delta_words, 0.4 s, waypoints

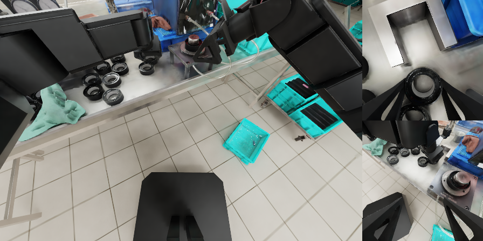R 66 191 348, -67 67 32, 43 0 90, 85. L -139 324 517, -6 91 41, 99 0 15, 66. Base. Camera 343, 1 87 49, 100 -2 0

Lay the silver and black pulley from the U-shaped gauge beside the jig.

R right 0 tipaway 0 open 1 L right 17 up 48 near 18 tipaway 1 cw 3 tipright 1 close 11
